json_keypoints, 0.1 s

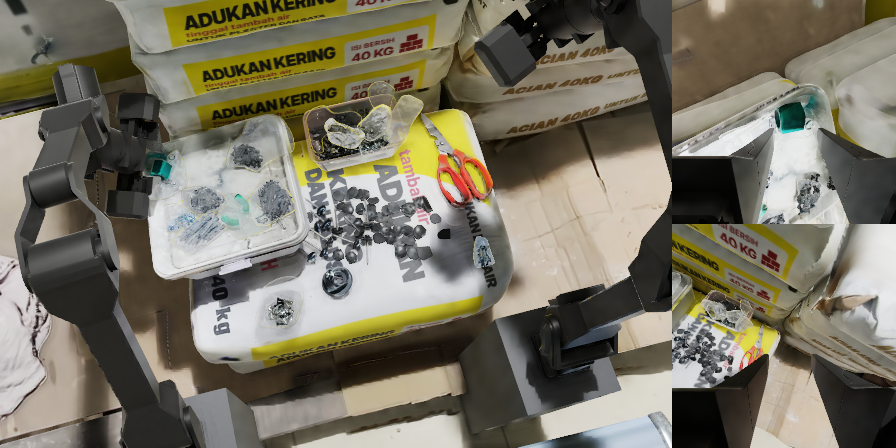R 350 -271 379, 52 0 -85, 37 -90 23, 39. L 441 241 78, 21 -30 -93, 90 -32 31, 40. Camera -86 79 1025, 35 -9 -93, -25 -97 0
{"right": {"points": [286.7, -271.1, 481.1, 338.4, -244.1, 372.1, 360.6, -297.5, 385.6]}, "left": {"points": [415.8, 277.0, 189.9, 467.9, 231.4, 87.4, 414.2, 250.8, 69.0]}}

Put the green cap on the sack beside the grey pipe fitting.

{"right": {"points": [286.6, -271.2, 480.9, 338.2, -243.7, 371.9, 360.8, -297.9, 385.6]}, "left": {"points": [416.9, 275.1, 178.0, 469.3, 228.9, 75.7, 414.7, 248.7, 57.0]}}
